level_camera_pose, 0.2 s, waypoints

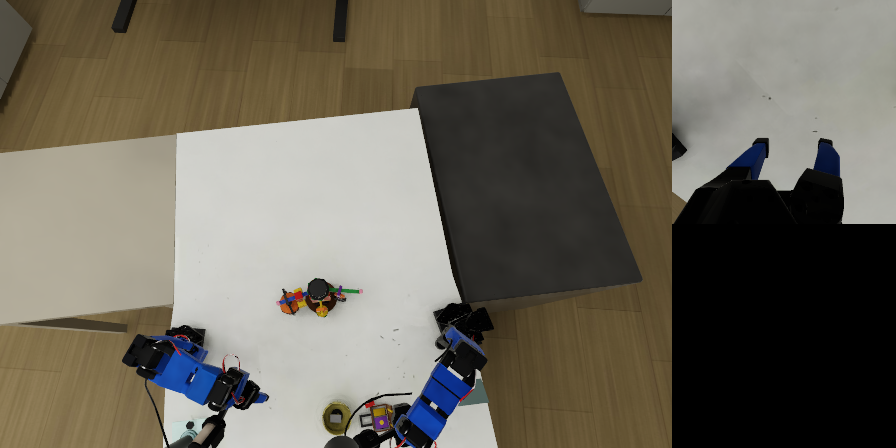R 120 827 -142, -1 100 0, -19 0 98, 20. L -186 801 -75, 3 100 -2, 86 -4 -51, 45. Camera 894, -1 94 33, 100 1 0
R530707214499600500481500598020 L454700231503600498586496449045

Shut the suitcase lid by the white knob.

R530709214499600500481500598020 L454700231503600498586496449046
